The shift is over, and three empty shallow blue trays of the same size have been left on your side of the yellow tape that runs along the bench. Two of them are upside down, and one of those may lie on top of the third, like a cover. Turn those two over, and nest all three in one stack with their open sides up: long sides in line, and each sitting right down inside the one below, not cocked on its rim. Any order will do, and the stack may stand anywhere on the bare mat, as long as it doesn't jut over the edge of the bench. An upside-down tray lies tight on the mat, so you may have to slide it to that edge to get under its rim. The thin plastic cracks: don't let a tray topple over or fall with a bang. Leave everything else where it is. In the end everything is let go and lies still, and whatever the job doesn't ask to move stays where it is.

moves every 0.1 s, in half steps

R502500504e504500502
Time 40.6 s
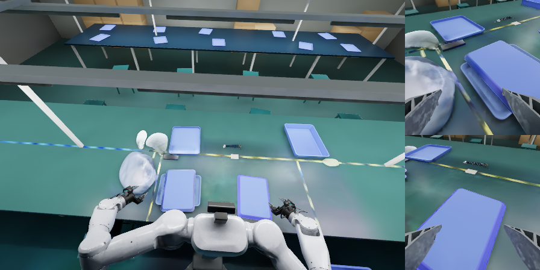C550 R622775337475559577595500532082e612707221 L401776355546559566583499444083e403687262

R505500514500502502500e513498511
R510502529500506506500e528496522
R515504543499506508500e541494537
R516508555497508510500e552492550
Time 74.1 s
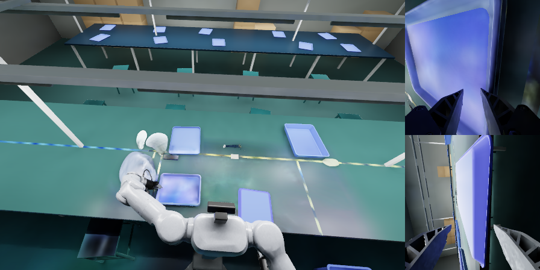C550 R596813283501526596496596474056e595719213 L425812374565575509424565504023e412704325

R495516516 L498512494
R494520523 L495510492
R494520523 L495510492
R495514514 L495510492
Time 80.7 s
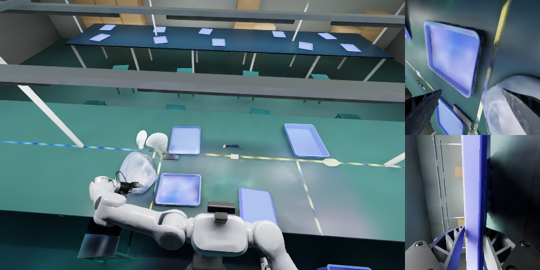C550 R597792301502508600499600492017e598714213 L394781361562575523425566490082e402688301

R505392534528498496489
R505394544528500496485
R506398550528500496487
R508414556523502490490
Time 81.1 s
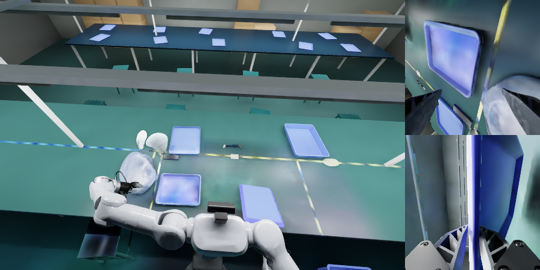C550 R599772310502489599503599511011e599710212 L394781361562575523425566490082e402688301

R508428560519506483490
R506454548511508485490
R503474534507508487490
R502482528503506488490
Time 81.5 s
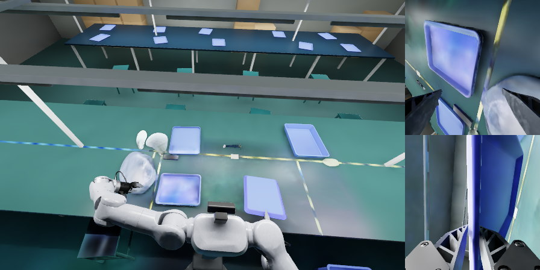C550 R600764319506483598514598516011e598712212 L394781361562575523425566490082e402688301

R502482528503506488490
R502482528505508488490
R502484522505506490490
R502484522503504490490
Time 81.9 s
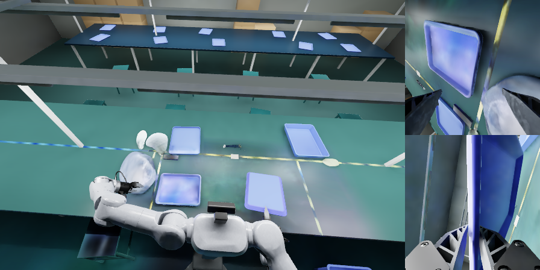C550 R601762324509481598523596516011e597714212 L394781361562575523425566490082e402688301

R502486526503506488490
R502482530505508488490
R502482530503508488490
R500482528503506488490
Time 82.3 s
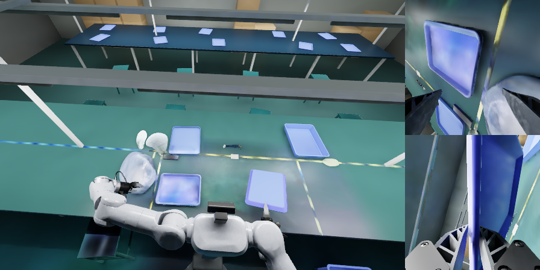C550 R602760329512480597533593515011e597717213 L394781361562575523425566490082e402688301

R499486518503504492490
R499486520503504492490
R500486524503506488490
R500482528505506488490
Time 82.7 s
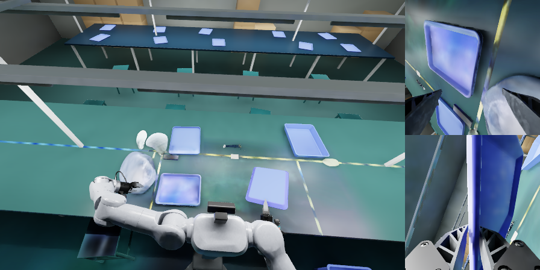C550 R603758333515478596541590514011e597720214 L394781361562575523425566490082e402688301

R500482530505506488490
R498482530503506486490
R497486520503504492490
R497486520503502492490
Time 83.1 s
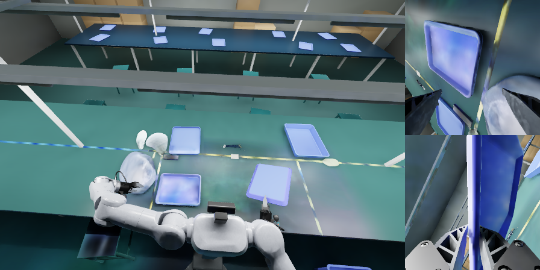C550 R603756338517476596549586513011e598724216 L394781361562575523425566490082e402688301

R500486524503504488490
R500480528505506488490
R500482530503506488490
R498480530503506486490
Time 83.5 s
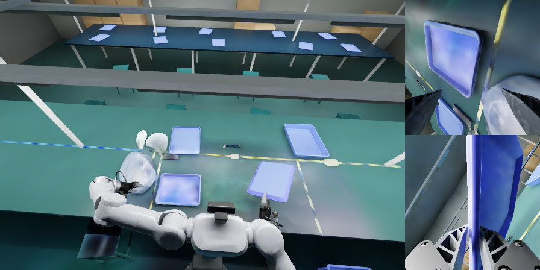C550 R604754343520474595557581510011e599728218 L394781361562575523425566490082e402688301

R497484520503504492490
R497486520505504492490
R500486524503506488490e482532507
R502484528503506488490e477536508
